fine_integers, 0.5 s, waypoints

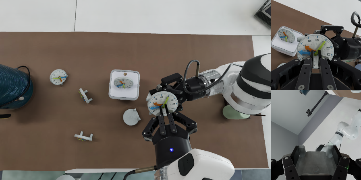R 488 -58 344, -31 95 2, -74 -22 -64, 69. L 461 -82 387, 67 -5 -74, 23 -94 26, 12. Camera 467 7 765, 14 -1 -99, 0 -100 1
48794,-5757,34401,-15637,4530,9301,6892,46086,-8236,38681,27486,4608,10400,1242

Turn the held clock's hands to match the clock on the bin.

48839,-5906,34388,-15672,4562,9234,4771,45413,-8271,39235,24640,10407,8989,8572
